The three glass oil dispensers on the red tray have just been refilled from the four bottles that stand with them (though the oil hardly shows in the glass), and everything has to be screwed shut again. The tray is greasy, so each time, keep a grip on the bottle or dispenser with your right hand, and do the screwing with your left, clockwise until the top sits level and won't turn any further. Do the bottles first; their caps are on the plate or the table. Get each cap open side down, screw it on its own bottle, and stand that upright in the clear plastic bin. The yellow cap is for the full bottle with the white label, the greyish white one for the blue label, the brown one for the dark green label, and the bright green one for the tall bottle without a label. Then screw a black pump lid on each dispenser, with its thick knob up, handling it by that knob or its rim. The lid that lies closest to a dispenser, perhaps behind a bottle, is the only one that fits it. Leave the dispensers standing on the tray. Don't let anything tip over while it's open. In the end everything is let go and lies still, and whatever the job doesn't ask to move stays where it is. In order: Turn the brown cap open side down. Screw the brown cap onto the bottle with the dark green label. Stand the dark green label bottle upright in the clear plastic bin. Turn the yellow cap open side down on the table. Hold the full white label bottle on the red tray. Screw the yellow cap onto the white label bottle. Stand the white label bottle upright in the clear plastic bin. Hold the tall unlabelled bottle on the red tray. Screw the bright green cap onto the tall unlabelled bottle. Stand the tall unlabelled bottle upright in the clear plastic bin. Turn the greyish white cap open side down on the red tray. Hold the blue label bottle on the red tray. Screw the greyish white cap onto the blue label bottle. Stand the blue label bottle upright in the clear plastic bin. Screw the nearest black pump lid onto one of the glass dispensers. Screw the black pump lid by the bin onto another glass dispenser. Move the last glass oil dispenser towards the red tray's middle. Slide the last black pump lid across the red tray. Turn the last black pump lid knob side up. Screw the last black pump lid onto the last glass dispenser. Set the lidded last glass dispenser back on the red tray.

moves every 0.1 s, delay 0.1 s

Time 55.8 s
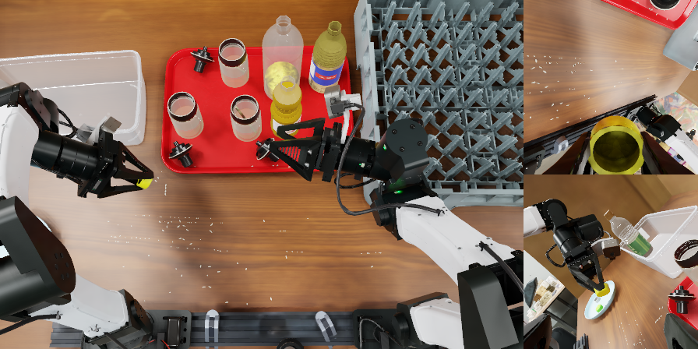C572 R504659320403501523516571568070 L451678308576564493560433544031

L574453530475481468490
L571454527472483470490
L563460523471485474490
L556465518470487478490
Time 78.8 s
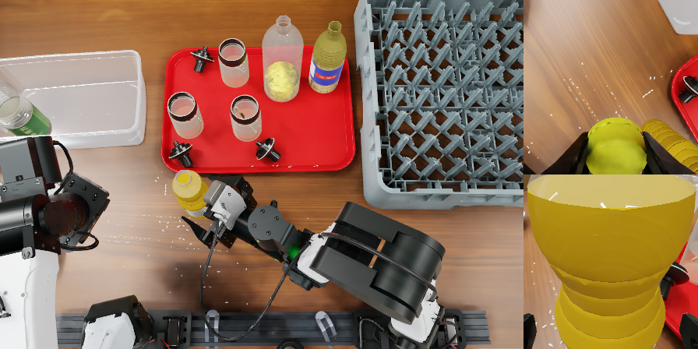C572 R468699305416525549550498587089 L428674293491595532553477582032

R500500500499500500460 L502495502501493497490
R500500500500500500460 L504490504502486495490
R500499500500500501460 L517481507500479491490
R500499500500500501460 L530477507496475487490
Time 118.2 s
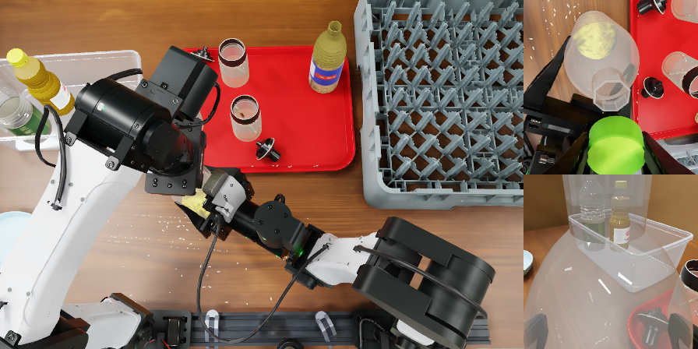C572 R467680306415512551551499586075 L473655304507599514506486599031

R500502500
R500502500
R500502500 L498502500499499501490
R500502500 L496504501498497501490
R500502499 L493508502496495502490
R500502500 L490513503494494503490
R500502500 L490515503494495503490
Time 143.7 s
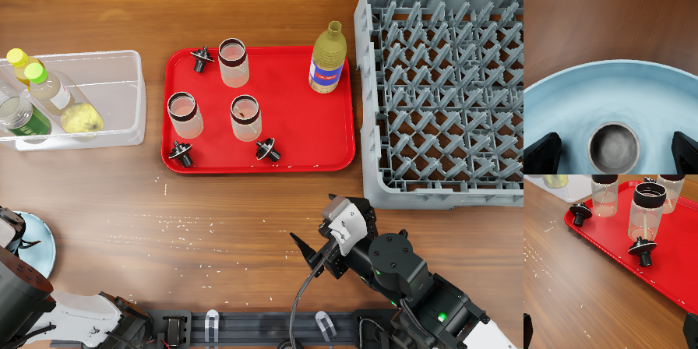C572 R520682293436544563570499571093 L364716273443577473460502591071

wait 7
R491497494493494505476 L499499501500500501460
R481495487486488510476 L499499501500500501460
R474482492474487518488 L499499501500500501460
R470465499466488525500 L499499500500500501468
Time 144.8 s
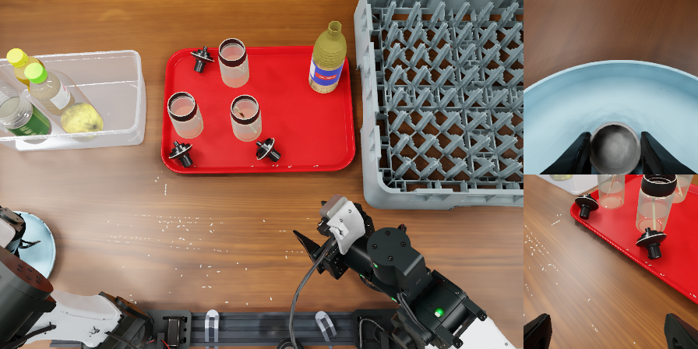C572 R519685292433549556568508573070 L364716273443577473460502591031

R470450515456492532500 L499499500500499501472
R470445523450494535500 L500499500500499500472
R471443529443496536500 L500494502502498501472
R472442530438496537500 L501489504504497502490
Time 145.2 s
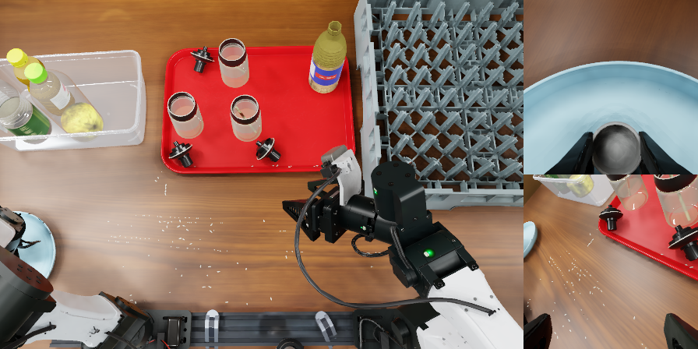C572 R513675303421550535560556557070 L364716273442577473460501591029

R476447530442496534500 L509479512508497499490
R480453530447497530500 L517469521512498497490
R485464523461496522500 L533462534516500490490
R489471518474497516500 L548463541517502483490
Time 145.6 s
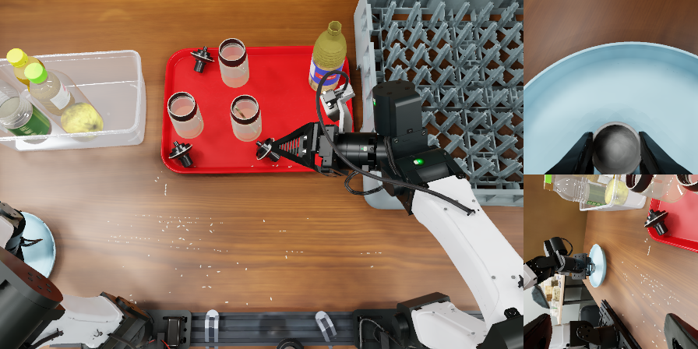C572 R507664317407536512537592513070 L370712274449582473459504591029

R493478508486497510500 L563467542517503476490
R496483503494497507500 L572469543516503471490
R498486501498498505500 L577469542516502469490
R498489501500498503500 L579468542516502468490
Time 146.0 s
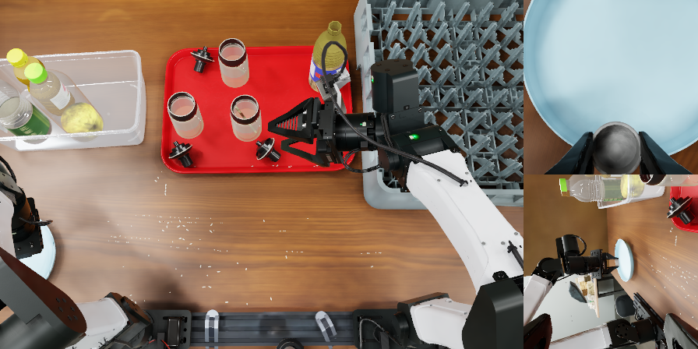C572 R505660321404529506529596497070 L391701283473594480466510594029

R498490501500498503500 L581467540515501466490
R498490501501498502500 L584465539514501465490
R499493500 L585464538514501464490
R500495500 L587464536512501463490
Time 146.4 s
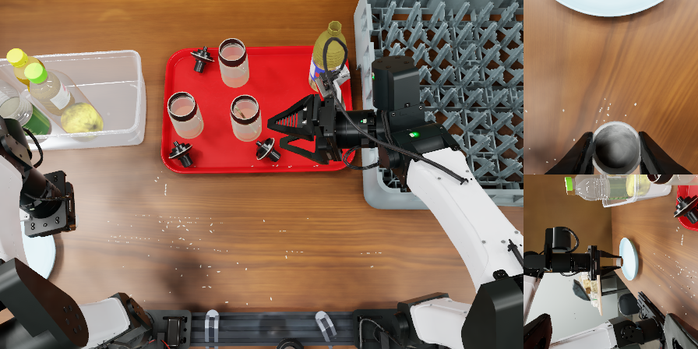C572 R504658321404527505527596497070 L415691292505599488476513596029

L587463534510501462490
L587462533508501460490
L587462531506501460490
L587460530505500459490
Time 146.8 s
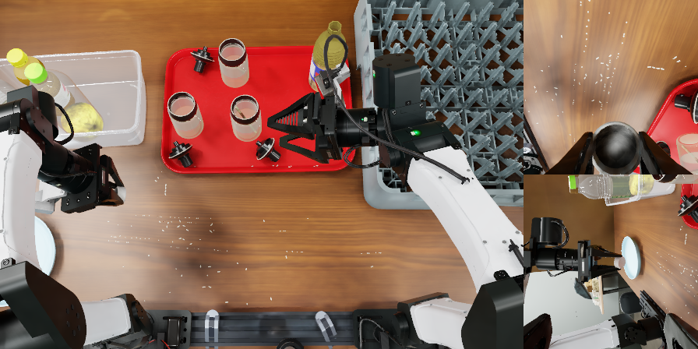C572 R504657321404526504526597497070 L440681302537593494487512598029

L586457528504500459490
L585455526502500459490
L583455525500500460490
L581456525499500461490
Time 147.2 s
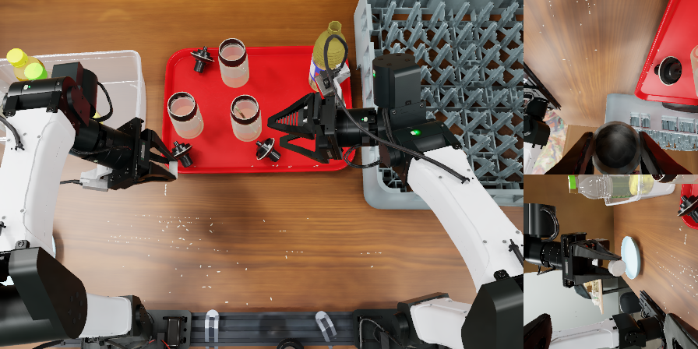C572 R504657321404526504526597498070 L465672310567574495496510599029

L573462522499501466490
L565466517499502470490
L548473512500503477490
L535478508501504483490
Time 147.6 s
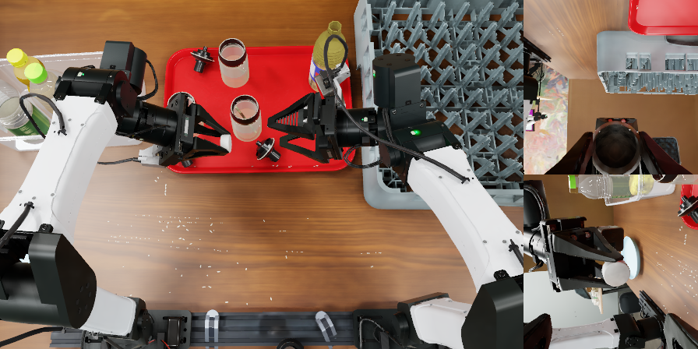C572 R504657321404526504526597498070 L486665319584554496503503600029

L521484504500502488490
L512486501499501491490
L507488498497501493490
L506489497497501494490
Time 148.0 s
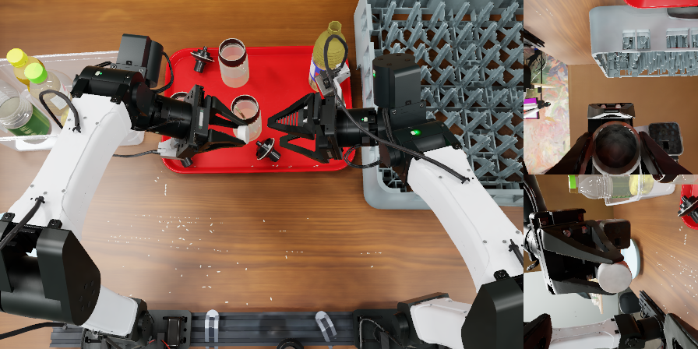C572 R504657321404526504526597498070 L491663321588548496505500600029

L506489497498501494490
L506489498498501494490
L505491498498501495490
L504493499499501497490
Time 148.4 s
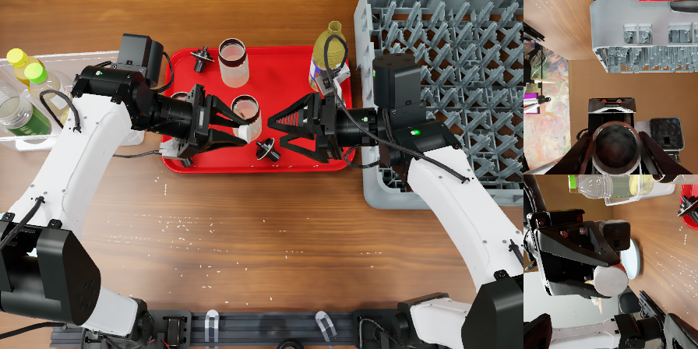C572 R504657321404526504526597498070 L492661321589545495506500600029

L502497499
hold
hold
hold
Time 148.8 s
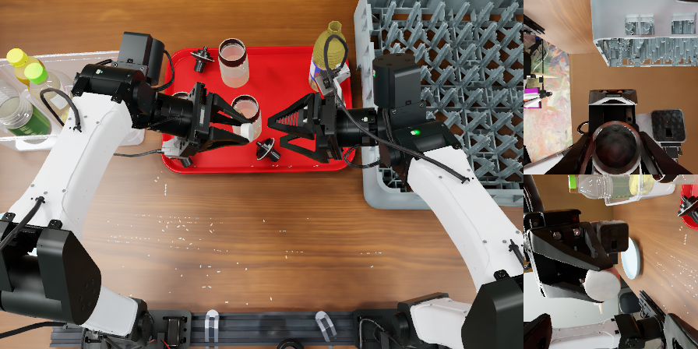C572 R504657321404526504526597498070 L493660320590543494506501600029

hold
R499501502498502500500
R497502502496503500500
R493502503495504499500
R488504502495504499500
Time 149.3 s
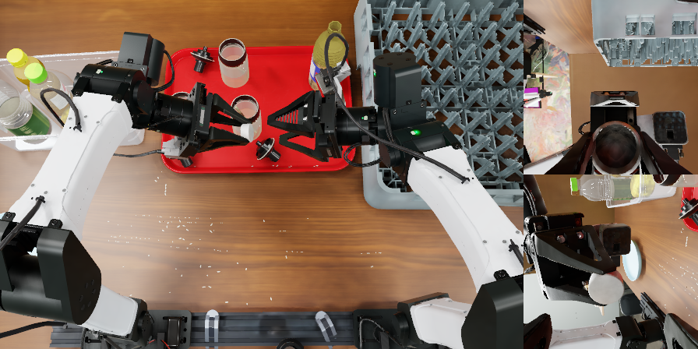C572 R504657322404526506526597497070 L493660320590543494506501600029

R483506502497503499500
R478508499497502499500
R478512497497501499500
R480513496497500499500
